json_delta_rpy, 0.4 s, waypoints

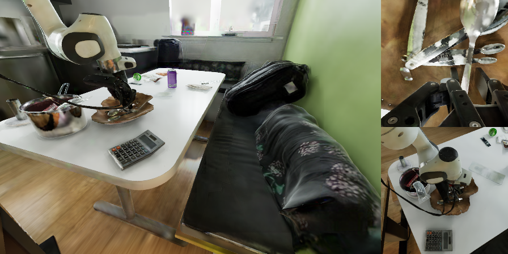R 582 138 34, 19 7 -98, -34 94 0, 28. Camera 262 -508 314, 67 55 -50, 65 -76 3

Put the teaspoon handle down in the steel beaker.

{"arm": {"position": {"x": -3.1, "y": -0.8, "z": 0.0}, "rotation": {"roll": -0.3, "pitch": 0.8, "yaw": 0.1}}}
